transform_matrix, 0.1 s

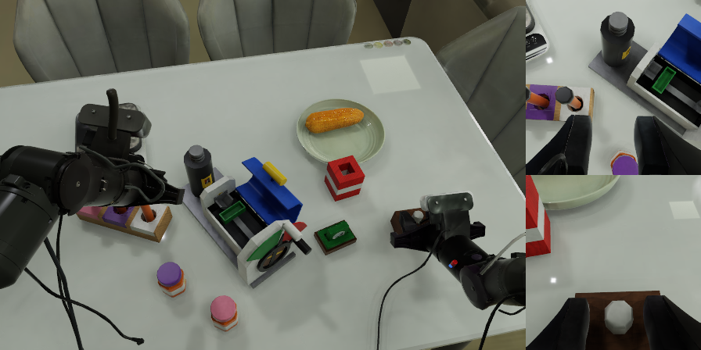R 356 -338 54, 82 -1 -57, -2 -100 -1, 34. L 381 116 238, 51 -24 -82, -42 -91 0, 25. Camera 13 7 743, 57 -9 -82, -16 -99 0
right matrix: 0.572 -0.021 0.820 0.356 -0.020 -1.000 -0.011 -0.338 0.820 -0.010 -0.573 0.054; gripper: 0.034
left matrix: 0.748 -0.421 0.514 0.381 -0.347 -0.907 -0.238 0.116 0.566 0.000 -0.824 0.238; gripper: 0.025

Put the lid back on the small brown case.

right matrix: 0.565 -0.016 0.825 0.358 -0.013 -1.000 -0.010 -0.339 0.825 -0.005 -0.565 0.055; gripper: 0.035
left matrix: 0.747 -0.421 0.514 0.381 -0.348 -0.907 -0.237 0.116 0.566 -0.002 -0.825 0.238; gripper: 0.026
